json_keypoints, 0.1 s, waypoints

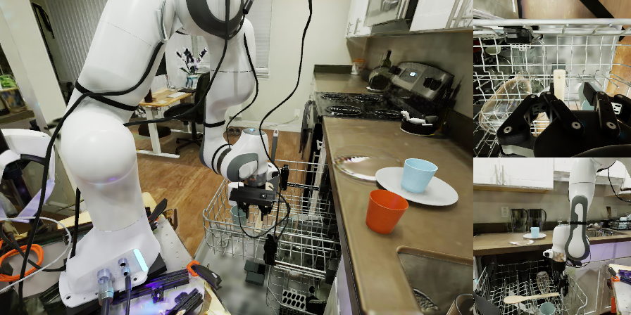R 416 -2 -175, 6 0 -100, -61 79 -4, 54. Camera -24 -490 410, 52 72 -46, 81 -59 0
{"arm": {"points": [408.8, -2.5, -55.2, 438.7, -31.5, -173.6, 393.6, 26.9, -176.3]}}

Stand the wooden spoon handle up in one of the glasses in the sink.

{"arm": {"points": [412.4, -6.6, -54.6, 445.9, -35.9, -172.1, 399.3, 22.0, -176.3]}}
